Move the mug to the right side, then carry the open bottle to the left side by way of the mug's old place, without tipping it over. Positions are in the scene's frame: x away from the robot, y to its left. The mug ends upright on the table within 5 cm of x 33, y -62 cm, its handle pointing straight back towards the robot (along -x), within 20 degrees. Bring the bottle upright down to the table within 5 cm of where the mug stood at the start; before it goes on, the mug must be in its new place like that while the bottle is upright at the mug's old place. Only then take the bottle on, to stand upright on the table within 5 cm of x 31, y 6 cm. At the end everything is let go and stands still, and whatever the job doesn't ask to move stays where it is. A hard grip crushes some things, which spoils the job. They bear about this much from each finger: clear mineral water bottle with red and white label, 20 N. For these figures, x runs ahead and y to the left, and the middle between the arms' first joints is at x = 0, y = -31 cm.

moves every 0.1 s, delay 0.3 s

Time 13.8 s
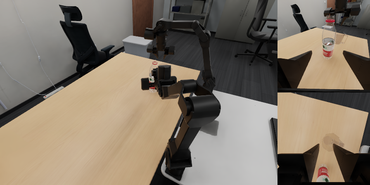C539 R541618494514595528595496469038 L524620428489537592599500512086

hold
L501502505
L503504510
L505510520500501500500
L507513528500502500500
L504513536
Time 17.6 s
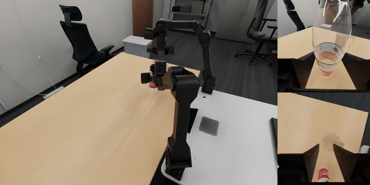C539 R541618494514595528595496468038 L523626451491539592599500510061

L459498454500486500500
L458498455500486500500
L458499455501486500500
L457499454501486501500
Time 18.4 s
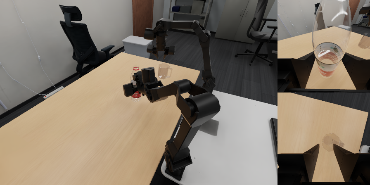C539 R541618494514595528595496468038 L490622416457538582588501547061

L472515470501491501500
L484515483501495501500
L492515492
L498512498
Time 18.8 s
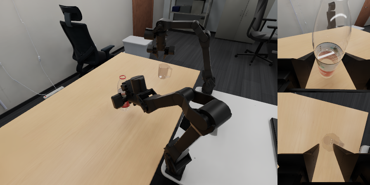C539 R541618494514595528595496468038 L477625401445538574581501559061

L499510499
L499504500
hold
hold
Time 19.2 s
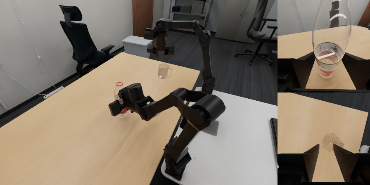C539 R541618494514595528595496468038 L474630398442537573579500562061

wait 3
L500496499
L500489500
L498481493500497500500
L496473488501495500500
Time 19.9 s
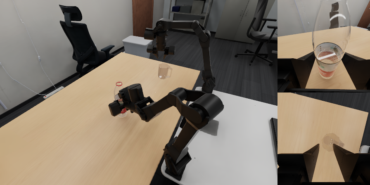C539 R541618494514595528595496468038 L474630398442536573579500562061

L492476474501492501500
L489483462501488501500
L487491451501485501500
L485495446501483501500
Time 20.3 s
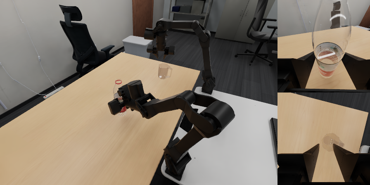C539 R541618494514595528595496468038 L473624393439538570575500566061

L484497443501482501500
L485497443501483501500
L486499445500483500500
L487501448500484500500
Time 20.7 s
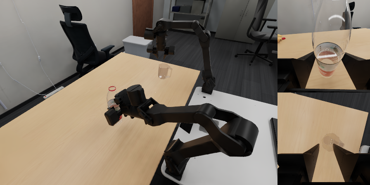C539 R541618494514595528595496468038 L468622375426537556561501579061

L490508460501488501500
L491514469501491502500
L496516484500495501500
L497512493
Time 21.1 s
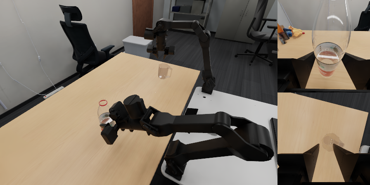C539 R541618494514595528595496468038 L462623353416538537541500591061

L499510499
L499508499
L499502501
hold
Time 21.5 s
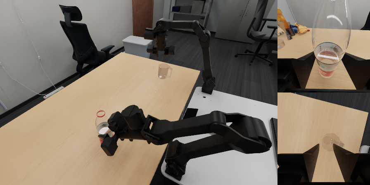C539 R541618494514595528595496468038 L461630347413538532535500594061

hold
hold
hold
hold
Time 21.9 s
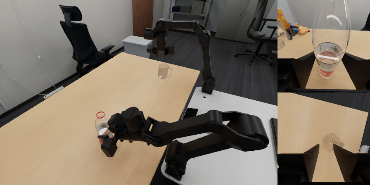C539 R541618494514595528595496468038 L460630347412536532535500594061

L500500500500500500514
L500500499500500500512
L500499500500500500519
L500498500500500500510
L506495497500500501506
L513493495
L524488491499500497500
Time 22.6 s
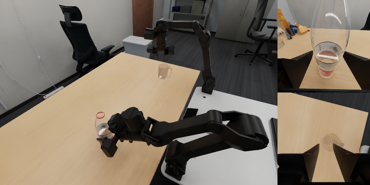C539 R541618494514595528595496468038 L461631347413537533535500594087

L532483488498500494500
L536479487496500488500
L536474487495500486500
L527476489496499490500
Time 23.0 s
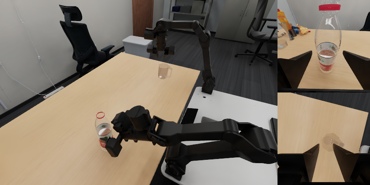C539 R541618494514595528595496468038 L469626344414541532535500594085

L518483493498500496500
L507492497
L502496498
hold
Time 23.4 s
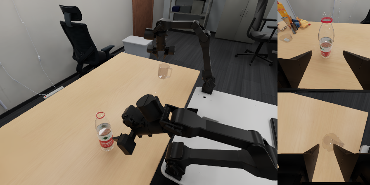C539 R541618494514595528595496468038 L480618340421553530535501594085

hold
hold
hold
hold
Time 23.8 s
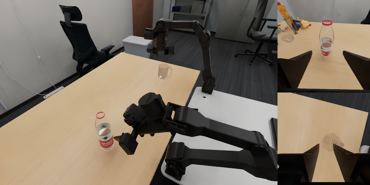C539 R541618494514595528595496468038 L481617339421553529535501594085

hold
hold
hold
hold
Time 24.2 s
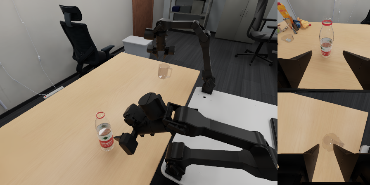C539 R541618494514595528595496468038 L481617339420553529535501594085

hold
hold
hold
hold
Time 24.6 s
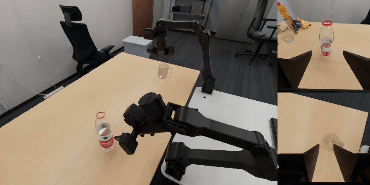C539 R541618494514595528595496468038 L481617339420553529535501594085

hold
hold
hold
hold
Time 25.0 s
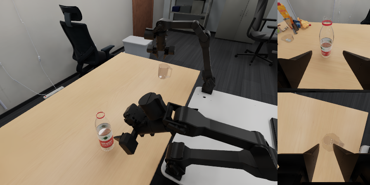C539 R541618494514595528595496468038 L481616339420553530535501594085

done
